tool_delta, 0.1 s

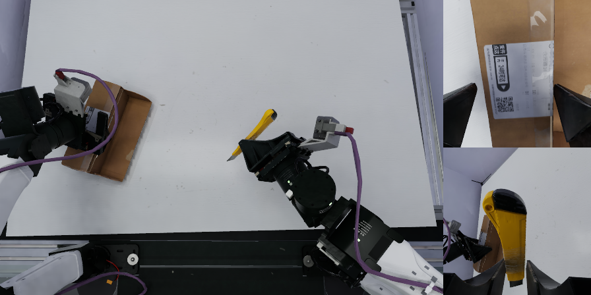R 57 553 114, -41 38 83, 65 76 -2, 22. L -328 692 181, 21 81 55, 94 0 -35, 95. Camera 749, 0 98 19, 100 0 0

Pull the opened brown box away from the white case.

R499519501495498501489 L492500504501496497499
